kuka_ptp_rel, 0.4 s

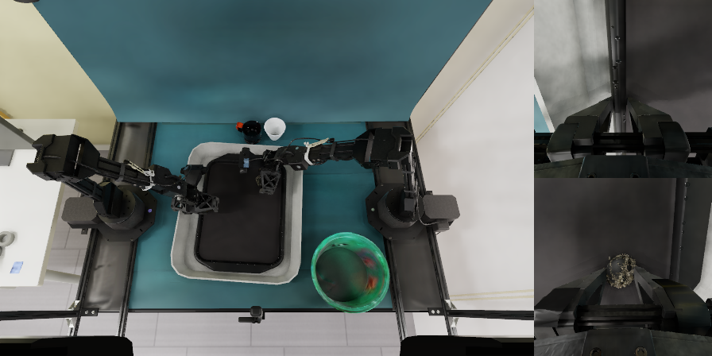R joints -17 25 12 7 35 -18, 125 -4 26, 3 31 -95, 100 -7 1, 30. L joints 2 -2 53 -1 32 -84, 7 210 21, -1 -12 -99, -5 -99 12, 16. Camera -310 -18 1065, 39 0 -92, 0 -100 0

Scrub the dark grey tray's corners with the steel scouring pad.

R: PTP_REL {A1 -3.93, A2 -2.54, A3 6.00, A4 2.94, A5 -2.81, A6 -7.53}
R: GRIP(0.0)
L: GRIP(0.0)
